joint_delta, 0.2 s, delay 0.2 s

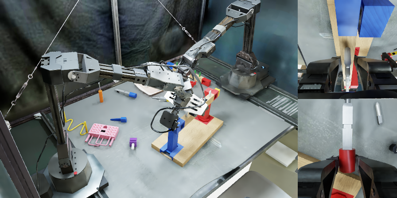R joints -4 12 17 -11 55 57, 54 -68 71, 16 8 -98, 58 -82 2, 23. L joints -22 3 16 22 47 135, -115 24 162, 10 -49 -87, 98 19 1, 20. Camera -573 586 755, 63 -49 -60, -62 -79 0

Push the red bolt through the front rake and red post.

R566453356507673562477 L500500500500500500480
